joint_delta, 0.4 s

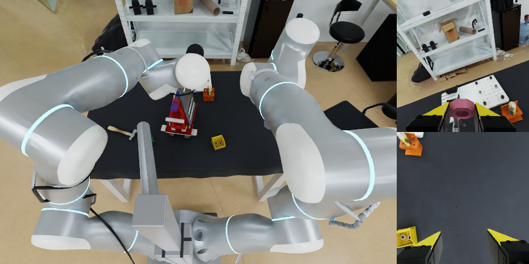R joints 102 -51 -93 126 10 37 -12, 519 -329 251, 17 3 -99, 19 -98 0, 48. L joints 88 68 -113 110 25 70 -38, 646 -5 325, 79 7 -61, -15 -94 -30, 25. Camera -115 -42 965, 55 -1 -84, 1 -100 2

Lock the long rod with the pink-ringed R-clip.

R500500500500500500500501 L506504500503504510496475
